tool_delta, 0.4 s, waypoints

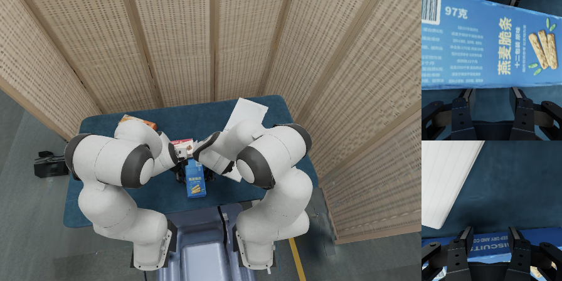R -14 1106 412, -38 91 -17, 12 -13 -98, 42. L -137 1098 395, 32 91 -28, 14 -34 -93, 42. Camera 1135, 1 87 50, 100 -1 0

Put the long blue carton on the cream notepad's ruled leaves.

R508485425499499499501 L569496452499501500501
